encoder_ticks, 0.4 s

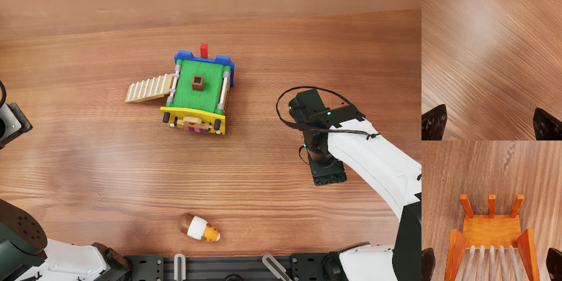R joints 16 92 53 -55 22 100, 247 -243 55, 4 -35 -94, -99 -10 0, 87. L joints 38 100 81 -57 2 2, 296 475 153, 22 14 -97, 59 -80 2, 72. Camera 50 10 786, 33 3 -94, -1 -100 -4
2226,3097,2648,1420,2295,3187,87,2481,3191,2973,1394,2075,2069,72

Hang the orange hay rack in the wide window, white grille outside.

2226,3097,2648,1420,2295,3187,88,2490,3203,2982,1396,2056,2048,72
